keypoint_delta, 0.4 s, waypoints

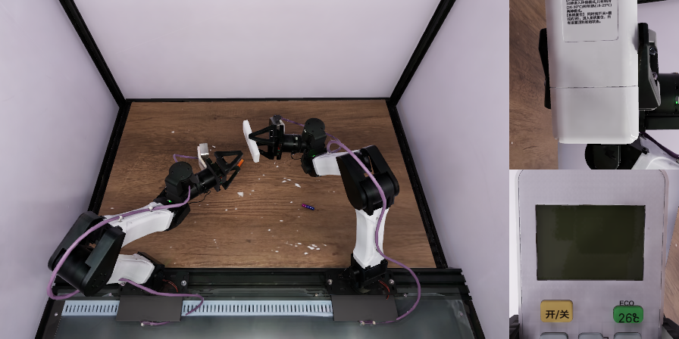R -9 740 555, -100 -4 3, -3 100 6, 54. L -57 736 476, 80 8 59, 14 -99 -7, 83. Camera 946, -1 85 52, 100 1 0

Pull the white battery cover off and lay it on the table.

R498484501500534481500452479 L502496499500491490512482495
